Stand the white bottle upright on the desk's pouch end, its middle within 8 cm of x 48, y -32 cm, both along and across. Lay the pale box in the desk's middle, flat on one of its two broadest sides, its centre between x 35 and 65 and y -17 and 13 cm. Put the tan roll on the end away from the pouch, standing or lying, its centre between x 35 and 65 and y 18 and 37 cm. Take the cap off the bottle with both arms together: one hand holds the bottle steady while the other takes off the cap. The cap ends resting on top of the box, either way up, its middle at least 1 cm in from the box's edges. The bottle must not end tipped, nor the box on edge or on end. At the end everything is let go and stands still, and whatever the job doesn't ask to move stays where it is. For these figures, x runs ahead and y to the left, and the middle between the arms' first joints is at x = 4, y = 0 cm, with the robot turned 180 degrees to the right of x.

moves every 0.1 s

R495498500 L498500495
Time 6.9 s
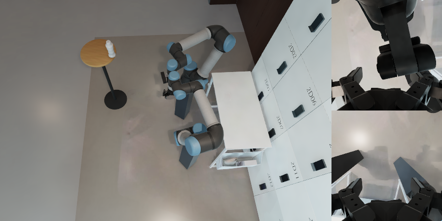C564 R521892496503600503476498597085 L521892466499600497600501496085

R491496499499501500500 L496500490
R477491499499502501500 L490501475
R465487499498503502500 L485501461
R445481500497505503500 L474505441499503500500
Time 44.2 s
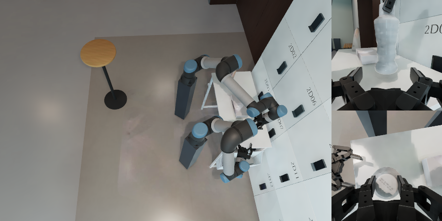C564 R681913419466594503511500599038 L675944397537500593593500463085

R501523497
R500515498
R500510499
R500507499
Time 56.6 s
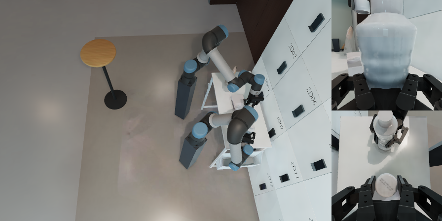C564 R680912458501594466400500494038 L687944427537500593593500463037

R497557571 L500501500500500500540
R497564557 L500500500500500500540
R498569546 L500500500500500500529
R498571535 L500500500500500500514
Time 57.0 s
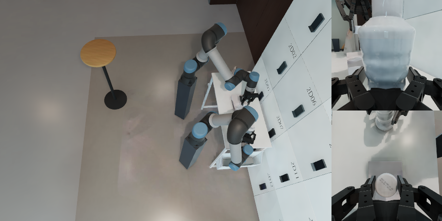C564 R679927473502594466400500494038 L687944427537500593593500463076

R499572528 L500500500500500500512
R499565520 L500500500500500500505
R500558515
R500545510
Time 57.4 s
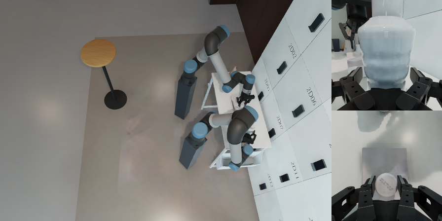C564 R679942478502594466400500494038 L687944427537500593593500463085

R501534507
R501522505500500500527
R501513503500500500527
R501507503500500500527
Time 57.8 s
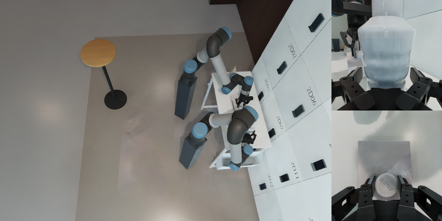C564 R679949479502594466400500494041 L687944427537500593593500463085

R501504502500500500527
R501502502500500500522
R501501502500500500508
R501501502
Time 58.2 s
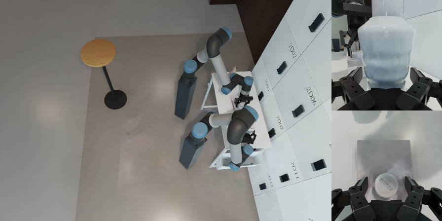C564 R679949479502594466400500495065 L687944427537500593593500463085

R501501502
R501501502
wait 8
R500495499 L498499495
R500491499 L496499491
R500479499 L491499477
R500468499 L486498465
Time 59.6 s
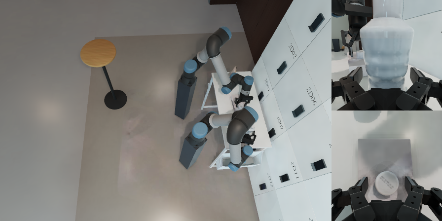C564 R679949480502594466400500495065 L686944426537500593593500463085

R500452499 L480497450
R500440499 L476497438
R500437499 L475497435
R500438499 L475497436
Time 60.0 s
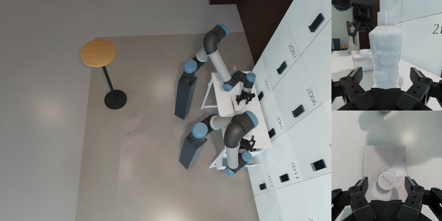C564 R679936480501594466400500495065 L681944412537500593593500463085

R500449499 L479498447
R500459499 L483498459
R500472499 L488499473
R500482499 L493500484
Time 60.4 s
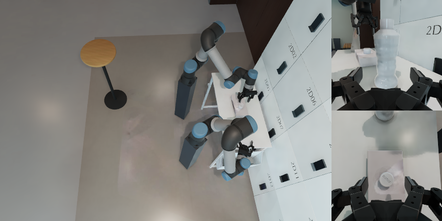C564 R679927480501594466400500495065 L677943401537500593593500463085

R500489499 L496500492
R500492499 L498500496
R500495499
R500497499
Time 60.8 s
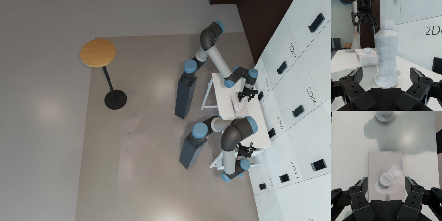C564 R679925480502594466400500495065 L676943399537500593593500463085

hold
hold
hold
hold
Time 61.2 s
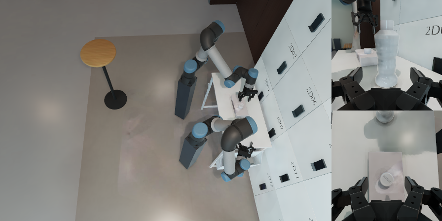C564 R679924479502594466400500495065 L676943399537500593593500463085

hold
hold
hold
hold
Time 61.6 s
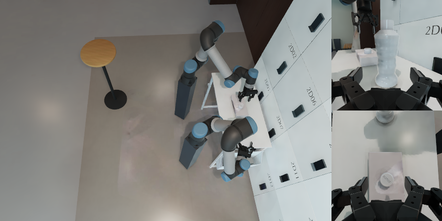C564 R679924479502594466400500494065 L676943399537500593593500463085

hold
hold
hold
hold
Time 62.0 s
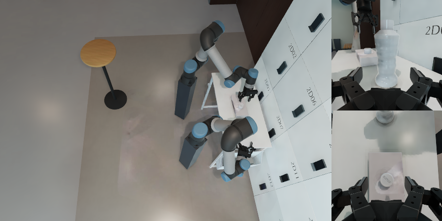C564 R679924479502594466400500495065 L676943399537500593593500463085

done
